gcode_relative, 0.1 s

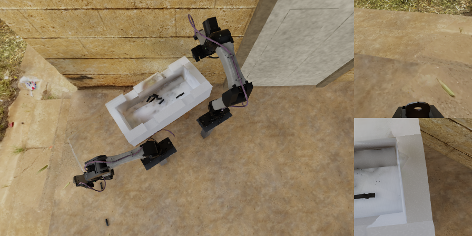R 270 -261 749, 45 -3 -89, -4 -100 1, 87. L 127 757 268, 18 94 -30, 97 -22 -10, 11. Camera -211 201 1585, 27 -17 -95, -54 -84 0

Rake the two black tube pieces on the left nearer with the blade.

T1 G91 G1 X0.0 Y0.0 Z0.0 A0.0 B0.0 C0.0 S87.5
T2 G91 G1 X-1.7 Y-7.8 Z-3.5 A-1.2 B0.3 C0.0 S0.0
